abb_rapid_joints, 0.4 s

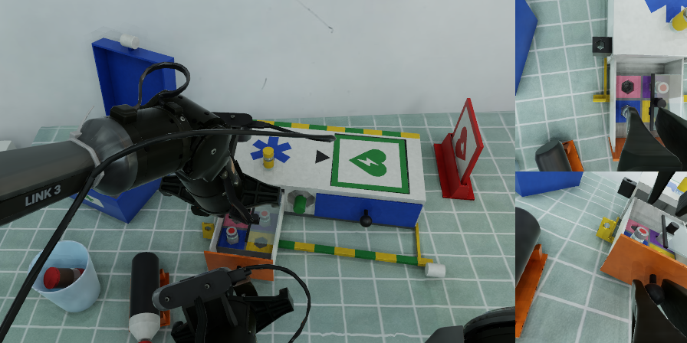R joints 78 129 -73 -80 60 111, 278 73 41, 89 -1 -46, 15 -94 30, 18. L joints -33 107 -75 7 45 -30, 357 78 92, 32 -10 -94, -19 -98 4, 22. Camera 10 22 557, 66 3 -75, 0 -100 -4
T_ROB_R: MoveAbsJ [77.7,128.8,-72.6,-79.8,59.8,110.5], vmax, fine, tool0;
T_ROB_R: g_MoveTo 17.9;
T_ROB_L: MoveAbsJ [-33.2,107.0,-74.5,7.2,45.0,-30.2], vmax, fine, tool0;
T_ROB_L: g_MoveTo 22.0;

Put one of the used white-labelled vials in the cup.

T_ROB_R: g_MoveTo 0.0;
T_ROB_L: MoveAbsJ [-33.7,108.4,-73.4,8.0,44.4,-32.1], vmax, fine, tool0;
T_ROB_L: g_MoveTo 21.6;
